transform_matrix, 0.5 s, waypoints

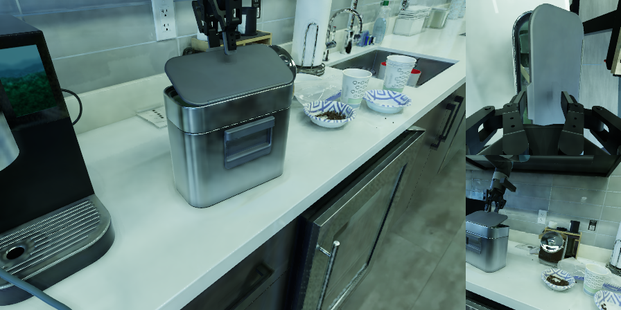R 613 293 278, -26 -3 -97, -96 -11 26, 46. Camera 98 535 405, 75 -38 -54, -46 -89 0
matrix: 0.112 -0.959 -0.259 0.613 -0.994 -0.108 -0.029 0.293 0.000 0.260 -0.965 0.278; gripper: 0.046

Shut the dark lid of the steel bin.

matrix: 0.112 -0.922 -0.370 0.638 -0.994 -0.103 -0.044 0.295 0.002 0.373 -0.928 0.247
